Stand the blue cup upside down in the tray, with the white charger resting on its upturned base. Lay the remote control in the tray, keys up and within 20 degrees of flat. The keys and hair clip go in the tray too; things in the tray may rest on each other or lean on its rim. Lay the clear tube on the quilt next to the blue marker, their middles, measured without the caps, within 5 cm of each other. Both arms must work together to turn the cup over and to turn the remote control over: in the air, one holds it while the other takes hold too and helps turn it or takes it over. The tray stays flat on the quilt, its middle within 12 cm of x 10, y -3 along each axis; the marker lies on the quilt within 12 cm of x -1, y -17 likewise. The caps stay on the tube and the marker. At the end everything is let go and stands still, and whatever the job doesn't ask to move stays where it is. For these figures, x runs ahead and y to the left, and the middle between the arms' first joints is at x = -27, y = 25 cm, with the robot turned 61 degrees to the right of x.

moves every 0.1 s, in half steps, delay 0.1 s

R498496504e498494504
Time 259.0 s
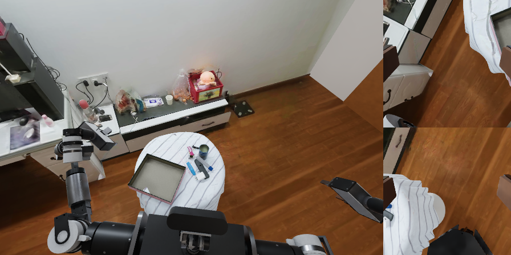C552 R645687316506583556571535440074e705667246 L400702385504586551575531442075e348702366

R496486519e491480513
R490472537496500498500e483460528
R484460554493498495500e473440547
R474454575493498495500e465432566
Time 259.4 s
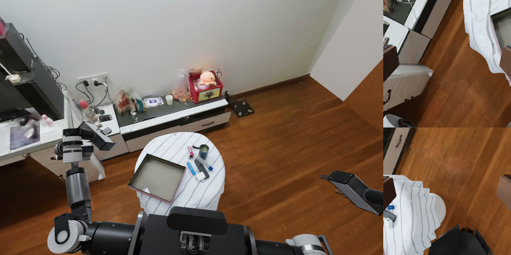C552 R644682322507584554572534439074e703661251 L400702385504586551575531442075e348702366

R462454595491498495500e453426586
R448460614491496495500e441426603
R432472632489494495500e427434623
R417490644487492495500e413446642
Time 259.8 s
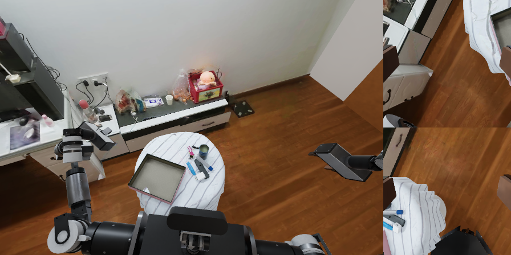C552 R634672345508586549574528439074e691647271 L400702385504586551575531442075e348702366

R400512652485490496500e400466654
R384536655483490496500e385486663
R370564653482488498500e375512664
R358592642480486498500e366536659
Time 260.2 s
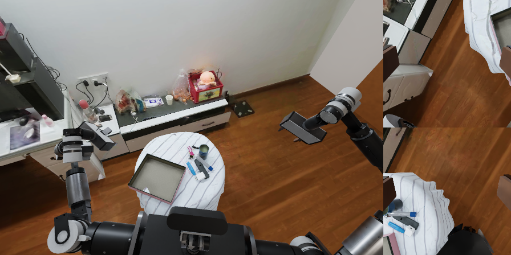C552 R611677379508591540579519442074e668641304 L400702385504586551575531442075e348702366

R350616625480488500500e359560648
R344638603478488502500e357578630
R344652579478488502500e353592610
R347658555478488502500e357602590
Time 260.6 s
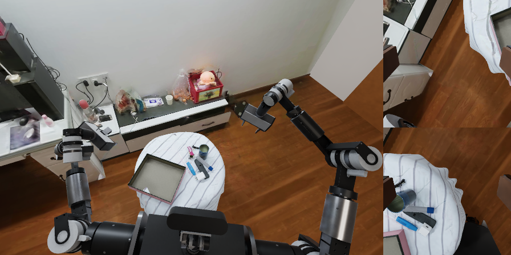C552 R579703406504596526584511447074e638654334 L400702385504586551575531442075e348702366

R356660528476488503500e362604567
R368654506478490502500e374598546
R382638491480492502500e386590528
R399620479482494502500e403578514
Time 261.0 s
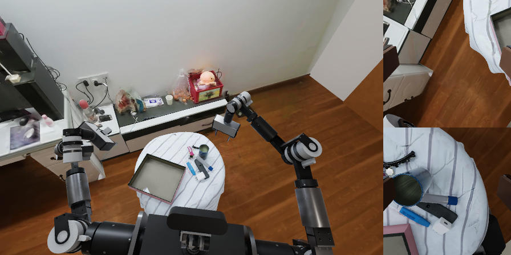C552 R549736411501599511588504453074e610675348 L400702385504586551575531442075e348702366

R419596475486494501500e422562506
R443568476490496501500e446546500
R468538485494498501500e468526499
R489514495e486510500
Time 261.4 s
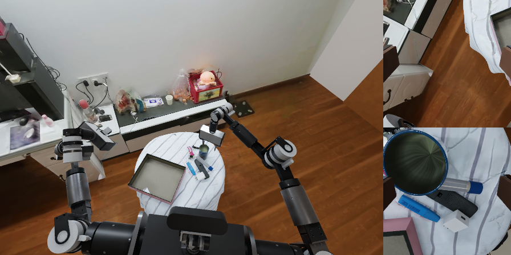C552 R533755407499600501590501456074e595687350 L400702385504586551575531442075e348702366

hold
hold
hold
hold
R502508502500500500486
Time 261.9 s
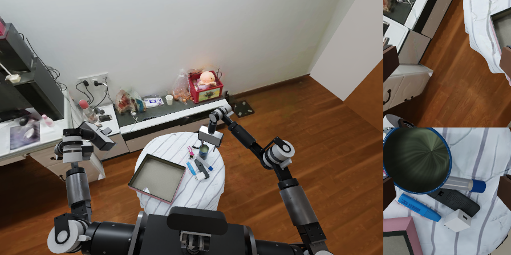C552 R532756406499600501590501456074e594689350 L400702385504586551575531442075e348702366

R505518506500500500486
R507522505498500500481
R507522505498500500484
R505522508500500500486
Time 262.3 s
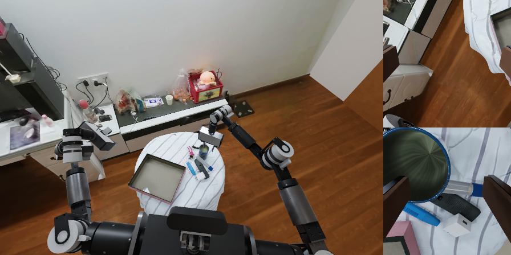C552 R533759407499600500590501456050e594691350 L400702385504586551575531442075e348702366

R505522506500500500490
R502524502
R500524500
R500524500
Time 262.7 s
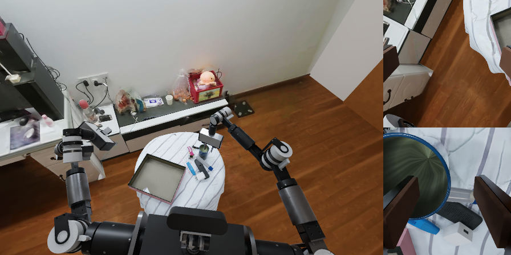C552 R534764408499600500590501456039e595693351 L400702385504586551575531442075e348702366

R502524500
R502522500
R500518500
R500514500
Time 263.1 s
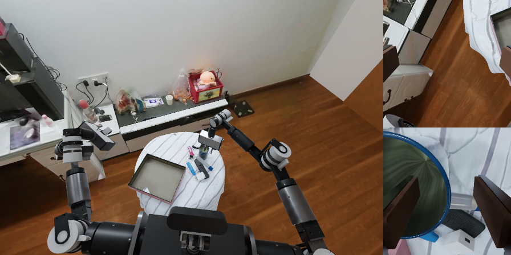C552 R534769408499600500590501456039e595696351 L400702385504586551575531442075e348702366

R500512500e502518502
R500506500500500500461e500514502
R500502500500500500461
R500500500500500500485
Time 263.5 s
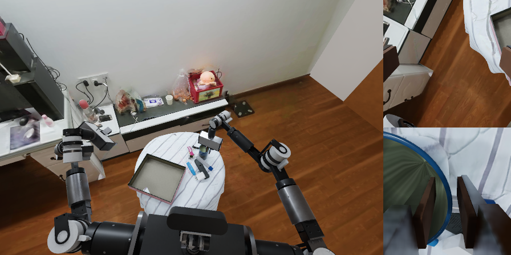C552 R534771408499600500590501456010e595699351 L400702385504586551575531442075e348702366

R500500500500500500495
R500500500500500500495
R500500500500500500495
R500484500
R500466500
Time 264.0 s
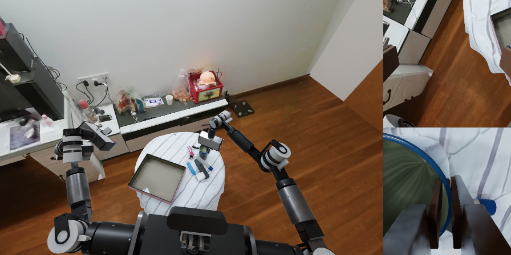C552 R534771408499600500590501456005e595698351 L400702385504586551575531442075e348702366

R500438500
R500416500
R498410502
R498412502
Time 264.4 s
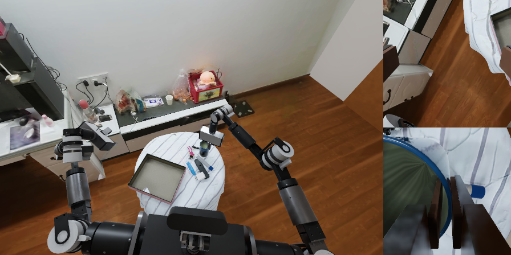C552 R534756408499600500590500456005e594690350 L400702385504586551575531442075e348702366

R498436500
R498458500
R498480500
R498496500
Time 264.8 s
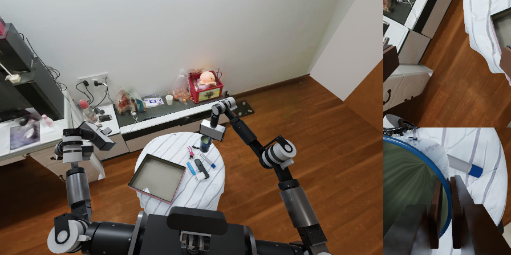C552 R534744408499600500590501456005e591683348 L400702385504586551575531442075e348702366

hold
hold
hold
R496502500500498502496e502502502
R486512501499490510496e517512506
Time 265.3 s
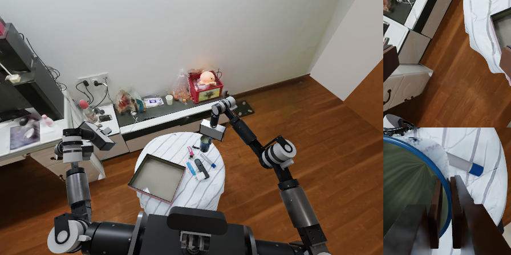C552 R534744408499600500590501456005e591683348 L400702385504586551575531442075e348702366

R474526503498480522496e536526512
R462536500497474532496e552538519
R455538493498468540496e564550519
R450536485499466548496e580560518
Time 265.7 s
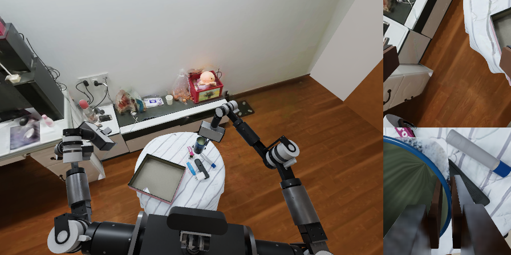C552 R526750408479598498594520473005e599690351 L400702385504586551575531442075e348702366

R451528479502466554496e590570514
R457518470504468560496e599580507
R464504464505474566496e606586499
R478492462505482566496e609590486
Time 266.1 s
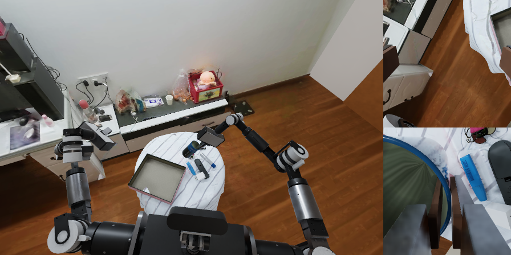C552 R514753403439579490579561498005e619705353 L400702385504586551575531442075e348702366

R496482462505490564496e608590476
R512472466507498562496e609588464
R529472473504508558496e606584454
R542474479502514552496e599576447
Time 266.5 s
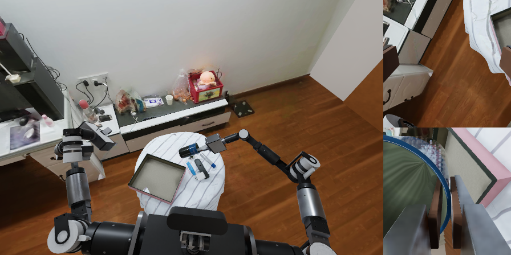C552 R513747395409540489539592507005e642724347 L400702385504586551575531442075e348702366

R553482486501518542496e590566442
R557490492498522534496e580558441
R560498496497522528496e570548442
R556504498496520521496e559536447
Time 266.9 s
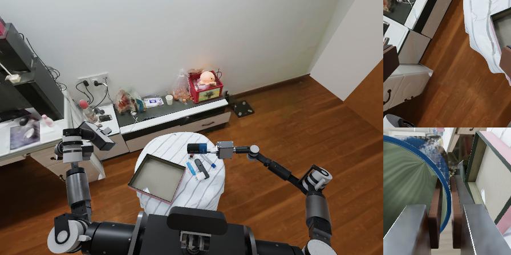C552 R524743393400509504509600504005e661738335 L400702385504586551575531442075e348702366

R546510497493518513496e545526455
R534510498495514509496e533518466
R520506498498506504495e518510480
R508504497e507504493
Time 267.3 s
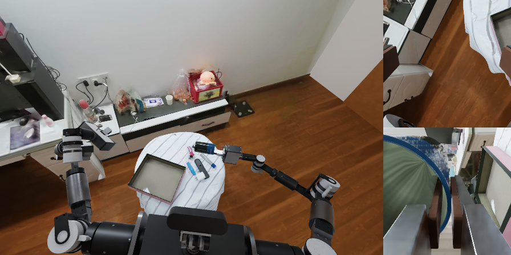C552 R533744393401500516500600500005e670743326 L400702385504586551575531442075e348702366

hold
hold
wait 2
L506504499498502500500e500502500
L522514498492508499500e502504502
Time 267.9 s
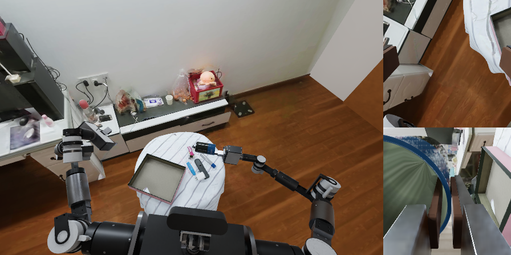C552 R534744393401499516499600500005e671744326 L400702385505586551575531441075e348703366

L544528493486516498500e504510502
L563544489479522494500e504514502
L578554482471526491500e506520503
L591560470464530488500e509522505
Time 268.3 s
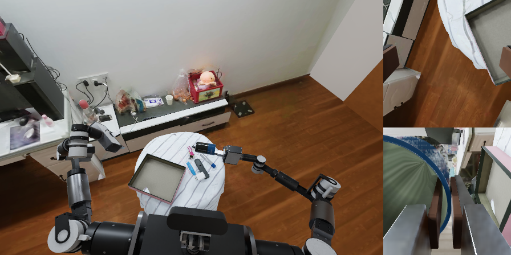C552 R534744393401499516499600500005e671744326 L412709383515592538567519428075e349705366

L604562459460532484500e508524503
L611562448455532479500e510528503
L616554439453528473500e510532503
L620542437448524469500e512532503
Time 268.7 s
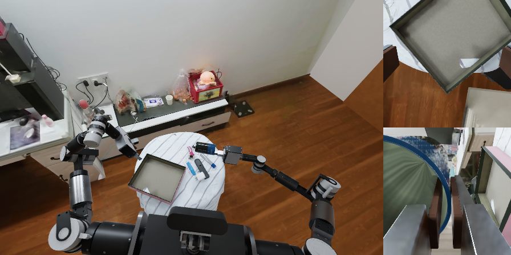C552 R534744393401499516499600500005e671744326 L437722373535594501547484413075e351710367

L620528439446520466500e514536502
L619514447446510462500e514538502
L619500463445502460500e512538501
L613492484445494460500e514538500
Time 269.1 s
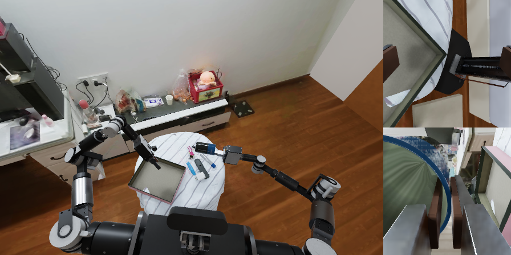C552 R534744393401499516499600500005e671744326 L465726360558571460525438425075e354718367

L608490509448486461500e514538499
L600492534450480465500e516536500
L590498555453474471500e516536498
L580510574457468476500e514536497
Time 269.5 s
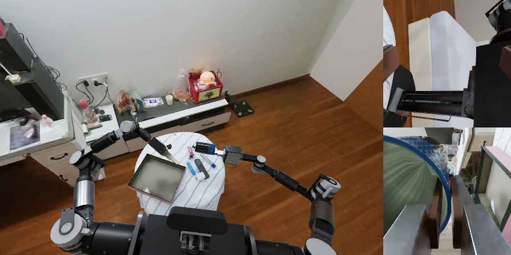C552 R534744393401499516499600500005e671744326 L489724365580531449509409459074e357726367

L567522585464466480500e512534497
L554534589468466485500e512530495
L541542586473468491500e510526495
L530544575477472494500e508522495
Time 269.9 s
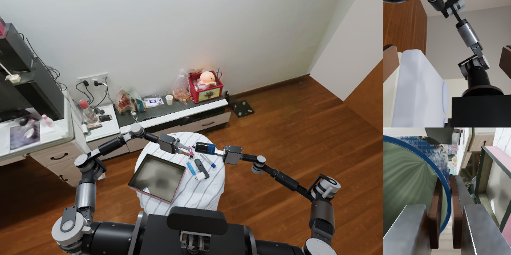C552 R534744393401499516499600500005e671744326 L503728384594506468502401487074e360733366

L521540562481476496500e506518495
L511532547488482497500e504514498
L505520526494492499500e504508498
L503508508e502504500
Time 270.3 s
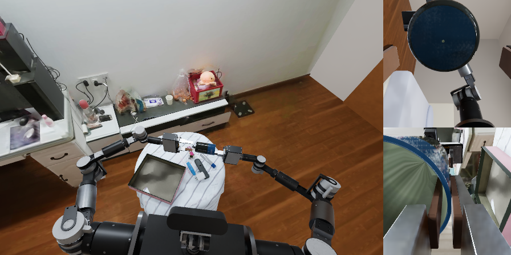C552 R534744393401499516499600500005e671744326 L507736397599500483500400499074e361736366

hold
hold
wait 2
L508500499
L516500498
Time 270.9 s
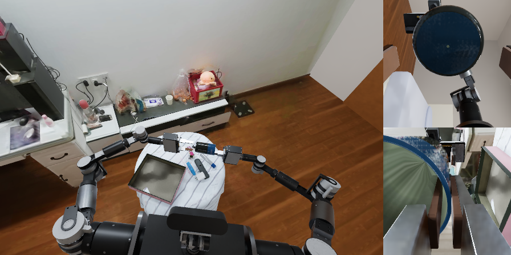C552 R534744393401499516499600500005e671744326 L508737397599500483500400499074e362737366

L522502498
Re493528491 L524502499e524530497
Re491534489 L522500498e523536493
L521500494
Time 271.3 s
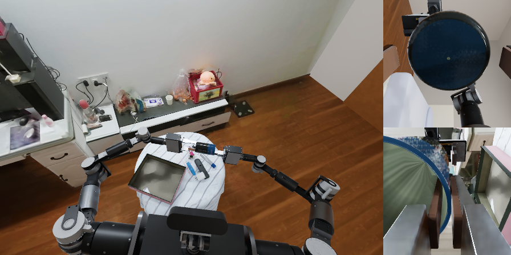C552 R534744393401500516500600501005e670746325 L512737397599500483500400499074e366740366

L522500496
L524500495
Re487538487 L520500496e522526496
Re487540487 L518500496e519528494
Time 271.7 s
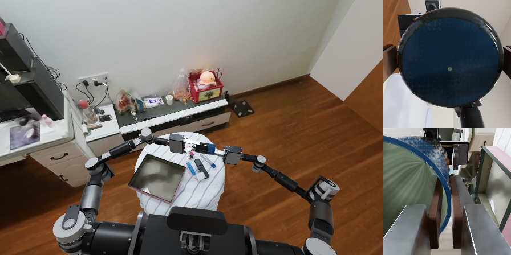C552 R534744393401500516500600501005e670748325 L517737396599500483500400499074e370742367

L510500497498500500460
L502500500500500500460
L500500502500500500460
L500500500500500500460
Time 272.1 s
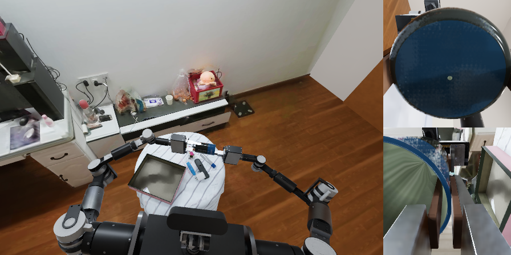C552 R534744393401499516499600500005e669751324 L519737396599500483500400499063e373745366

L500500500500498500460
hold
hold
hold
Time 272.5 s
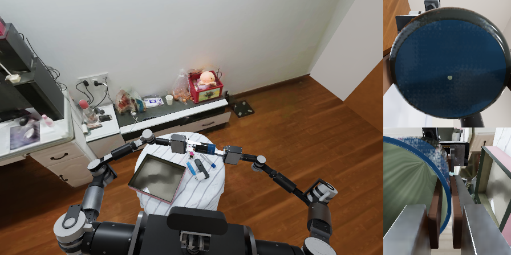C552 R534744393401499516499600500005e668752323 L519737396599500484500400499063e372745366

hold
hold
hold
R500500500498500500521
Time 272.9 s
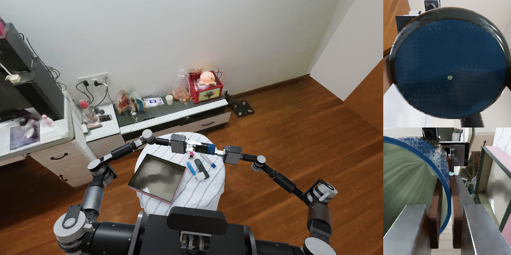C552 R534744393401499516499600500005e668752323 L519737396599500484500400499063e372745366

R500500500498500500521
R500500500500500500508
hold
hold
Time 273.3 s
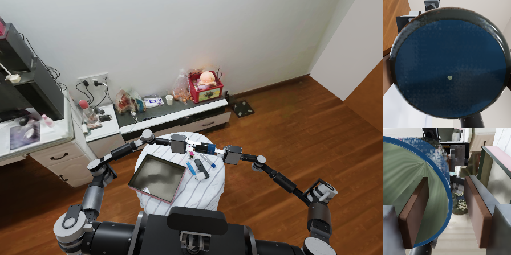C552 R534744393401499516499600500025e669752323 L519737396599500484500400499063e372745366

hold
R510500499 L490500501
R520500498 L480500504
R524500497 L476500505
R524500495e510514483 L476500505
R526492495e512510483 L474490505e487508491
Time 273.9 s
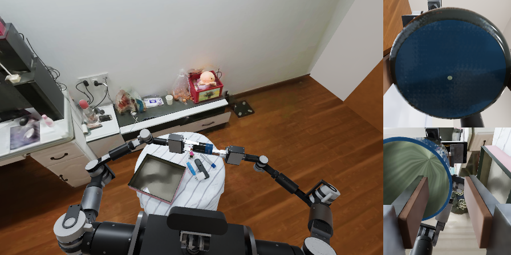C552 R538744392401499516499600500025e671752321 L515737396599500484500400499063e369745365

R528484497 L472480505e485506494
R538464496500502500514 L482456504
R548446493500502500514 L490434503
R553440492502500500517 L490422501
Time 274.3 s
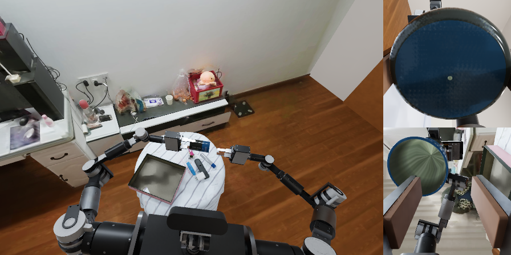C552 R545738391401499517499600499038e676750318 L510730397599500484500400500063e366743365

R557436492502500500514 L490418501
R552442494500500500512 L490426503
R546448495500500500509e522484484 L492434503
R524472497e509500489 L496464500
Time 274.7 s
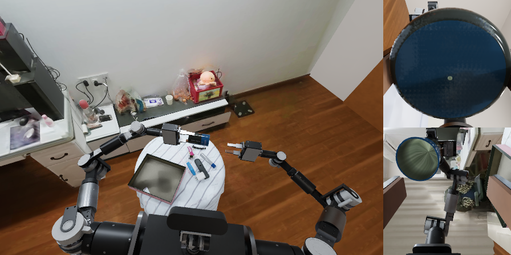C552 R556725389401499516499600500060e684742315 L508714398599500484500400500063e364733368

R506496501 L498492500
hold
hold
L501506490505504506490e500492502
L500530462516514516490e499474506
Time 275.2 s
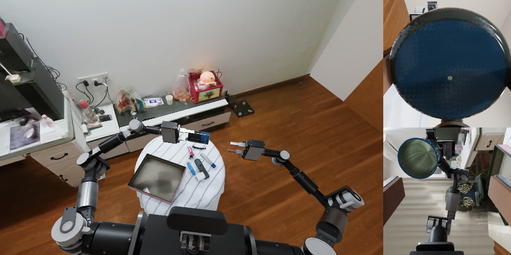C552 R558723389401499517499600500061e685742314 L508711397599501483501400499063e363729368

L493562432530524533490e497452510
L471594421541530548490e493434511
L442620428547534559490e491418509
L406634450552534569490e490408505
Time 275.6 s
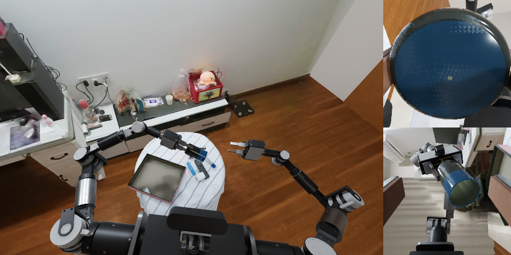C552 R558723389401499517499600500061e685742314 L502729382588537468528408471063e363718370

L369628482552532575490e490404501
L339606515551526579490e491404495
L325574541548520575490e491410491
L329540553541514568490e491418487
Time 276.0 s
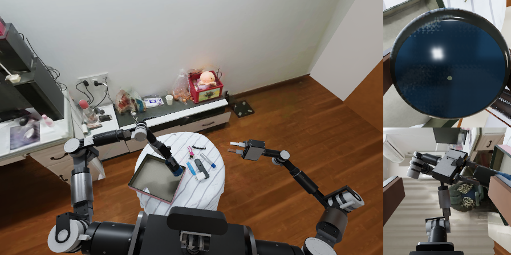C552 R558723389401499517499600500061e685742314 L471756380541588478559456432063e361699370

L347512555534508559490e493432487
L384494545527506543490e495450488
L434492525515502525490e497470492
L479496508505500510490e500488498
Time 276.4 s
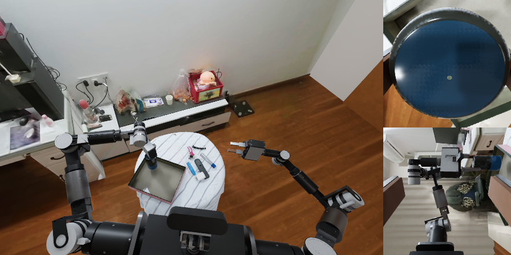C552 R558723389401499517499600500061e685742314 L441759390502600499564498423063e359685368

hold
hold
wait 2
L500510500
L500520500
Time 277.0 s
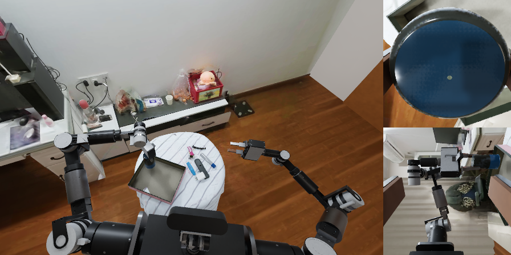C552 R558723389401499517499600500061e685742314 L439759391500600500564501423063e359685368

L498524500
L498526500
L500528500
L500528500
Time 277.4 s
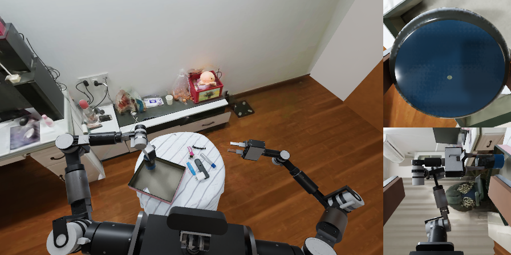C552 R558723389401499517499600500061e685742314 L439764391500600500564501423063e359687368

L500524498
L500522498
L498518500
L498514500
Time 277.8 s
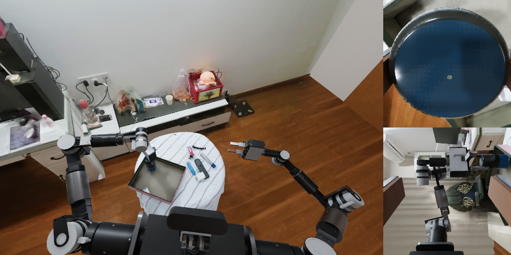C552 R558723389401499517499600500061e685742314 L439769391500600500564501423063e359690369

L500506500500500500514
L500502500500500500512e498512500
L500500500500500500507e498512500
hold
